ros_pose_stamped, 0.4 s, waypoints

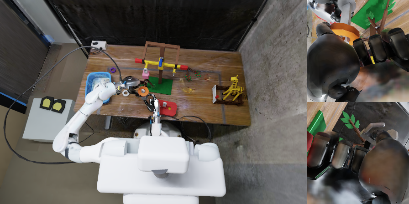R 425 118 150, 58 81 9, -81 58 1, 11, tips -24 -151 235, -24 -169 236, -7 -144 142, 13 -145 137, 32 -150 128. L 409 137 272, -14 -43 -89, 94 -34 2, 68, tips -41 131 234, -43 214 235, -12 152 144, 5 158 133, 24 163 123. Camera -47 28 1254, 36 2 -93, 6 -100 0
right_pose: {position: {x: 0.4252, y: 0.1179, z: 0.1497}, orientation: {x: -0.305, y: 0.601, z: 0.341, w: 0.655}}
right_gripper: {position: 0.0110}
right_thumb: {thumb_x: -0.0235, thumb_y: -0.1508, thumb_z: 0.2350}
right_index: {index_x: -0.0236, index_y: -0.1689, index_z: 0.2360}
right_middle: {middle_x: -0.0074, middle_y: -0.1439, middle_z: 0.1418}
right_ring: {ring_x: 0.0127, ring_y: -0.1454, ring_z: 0.1370}
right_little: {little_x: 0.0320, little_y: -0.1501, little_z: 0.1283}
left_pose: {position: {x: 0.4092, y: 0.1370, z: 0.2723}, orientation: {x: 0.797, y: 0.558, z: -0.186, w: 0.141}}
left_gripper: {position: 0.0684}
left_thumb: {thumb_x: -0.0414, thumb_y: 0.1307, thumb_z: 0.2343}
left_index: {index_x: -0.0431, index_y: 0.2144, index_z: 0.2347}
left_middle: {middle_x: -0.0122, middle_y: 0.1524, middle_z: 0.1441}
left_ring: {ring_x: 0.0054, ring_y: 0.1583, ring_z: 0.1329}
left_little: {little_x: 0.0239, little_y: 0.1626, little_z: 0.1232}

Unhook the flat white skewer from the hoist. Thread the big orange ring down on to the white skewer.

right_pose: {position: {x: 0.4254, y: 0.1177, z: 0.1500}, orientation: {x: -0.305, y: 0.601, z: 0.341, w: 0.656}}
right_gripper: {position: 0.0000}
right_thumb: {thumb_x: -0.0236, thumb_y: -0.1507, thumb_z: 0.2350}
left_pose: {position: {x: 0.4091, y: 0.1356, z: 0.2598}, orientation: {x: 0.797, y: 0.556, z: -0.186, w: 0.143}}
left_gripper: {position: 0.0246}
left_thumb: {thumb_x: -0.0415, thumb_y: 0.1305, thumb_z: 0.2343}
left_index: {index_x: -0.0429, index_y: 0.2139, index_z: 0.2348}
